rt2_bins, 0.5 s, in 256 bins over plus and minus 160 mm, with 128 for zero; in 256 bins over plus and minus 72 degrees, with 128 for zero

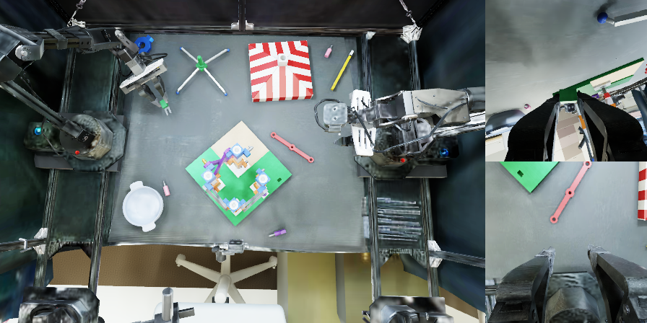R -8 -260 210, 1 33 -94, 100 0 1, 33. L 126 247 66, -52 -47 -71, 42 -87 26, 17. Camera -218 -22 935, 18 1 -98, 3 -100 0

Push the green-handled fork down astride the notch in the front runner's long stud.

0 128 128 128 128 128 128 113 103 98 144 105 97 92 255
